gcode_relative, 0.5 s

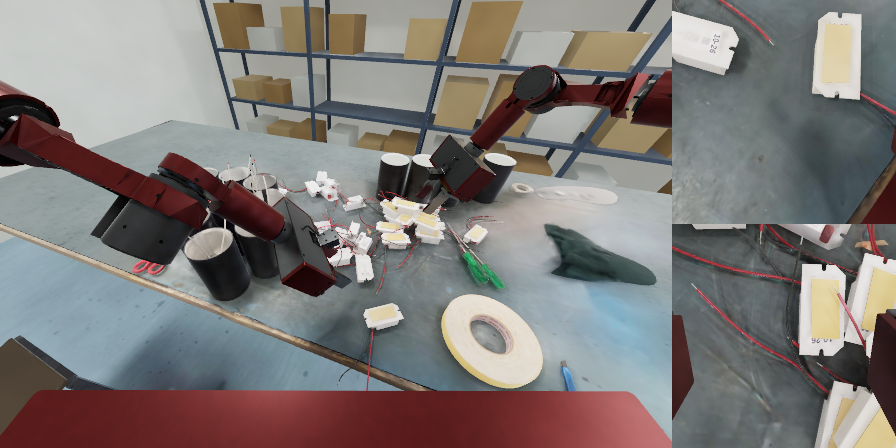R 565 -230 203, 1 43 -90, 100 2 3, 56. L 370 -1 188, 20 -56 -80, -94 -33 0, 69. Base. Head 0 42. Camera 92 1 548, 74 0 -67, 0 -100 1

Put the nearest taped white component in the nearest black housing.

T1 G91 G1 X34.1 Y37.1 Z-47.6 A-1.0 B1.8 C1.5 S55.7
T2 G91 G1 X-30.7 Y-68.7 Z-58.7 A-2.8 B-1.1 C-6.0 S67.2
M100 (base) 0.2 -0.1 0.1
